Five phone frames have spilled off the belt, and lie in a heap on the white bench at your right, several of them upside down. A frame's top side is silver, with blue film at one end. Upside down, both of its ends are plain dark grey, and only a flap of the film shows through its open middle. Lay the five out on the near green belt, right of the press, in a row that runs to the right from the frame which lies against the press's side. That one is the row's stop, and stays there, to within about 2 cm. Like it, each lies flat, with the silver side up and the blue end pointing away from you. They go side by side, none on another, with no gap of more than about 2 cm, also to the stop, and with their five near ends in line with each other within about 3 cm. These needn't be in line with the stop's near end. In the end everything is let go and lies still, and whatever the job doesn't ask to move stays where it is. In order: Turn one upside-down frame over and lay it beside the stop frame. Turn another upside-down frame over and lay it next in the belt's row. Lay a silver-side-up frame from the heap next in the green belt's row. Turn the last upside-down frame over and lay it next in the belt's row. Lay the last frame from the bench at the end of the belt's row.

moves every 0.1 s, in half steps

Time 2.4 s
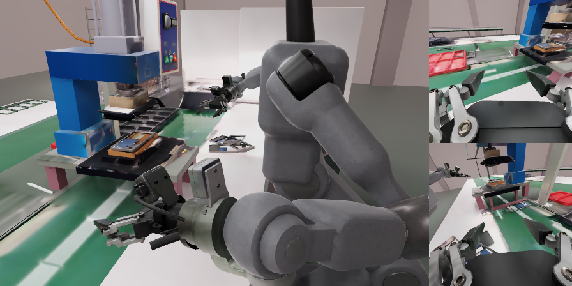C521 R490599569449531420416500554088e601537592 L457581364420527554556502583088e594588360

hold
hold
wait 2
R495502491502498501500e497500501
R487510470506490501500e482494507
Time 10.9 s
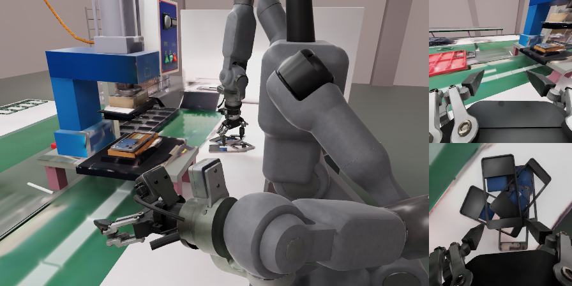C521 R522624550503597523584485553088e530461545 L457581364420527554556502583088e594588360

R500500500500500500493
R500500500500500500493
R498500499500500500486
R500500500500500500486
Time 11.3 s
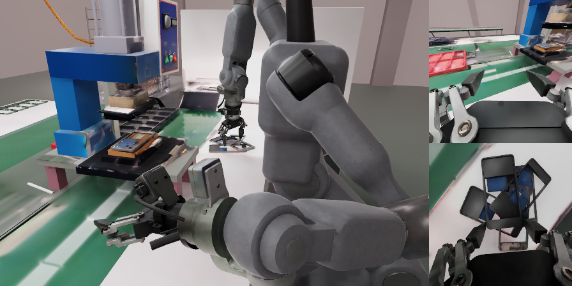C521 R521624550503597523584485553078e530461545 L457581364420527554556502583088e594588360

R500500500500500500486
R500500500500500500489
R500500500500500500493
R500500500500500500493
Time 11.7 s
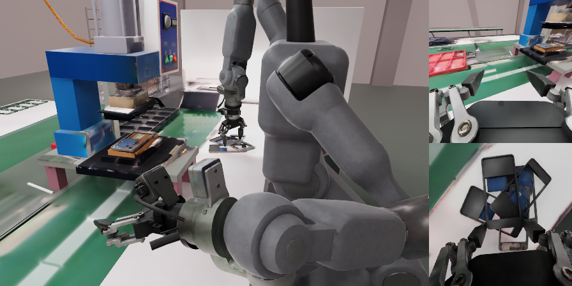C521 R521624550503597523584485553077e531460544 L457581364420527554556502583088e594588360

R500486500500500500493
R500472500
R499434502
R499400502
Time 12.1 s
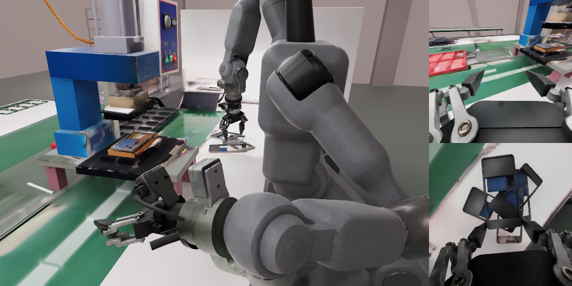C521 R523615549505597523583483553077e540455541 L457581364420527554556502583088e594588360

R491430505
R489474504
hold
hold
